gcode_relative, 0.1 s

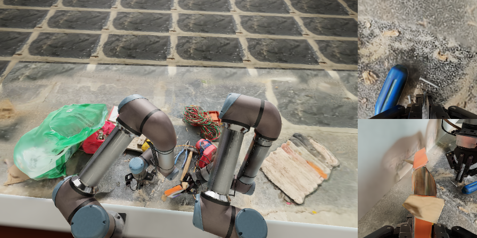R 243 -52 91, -29 71 -64, 93 37 0, 27. L 301 194 16, 0 0 -100, -96 28 0, 10. Camera -93 -15 1308, 57 -1 -82, 1 -100 2

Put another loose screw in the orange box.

T1 G91 G1 X0.0 Y0.0 Z0.0 A0.0 B0.0 C0.0 S0.0
T2 G91 G1 X-0.5 Y-0.1 Z-0.8 A0.0 B0.0 C0.0 S10.4
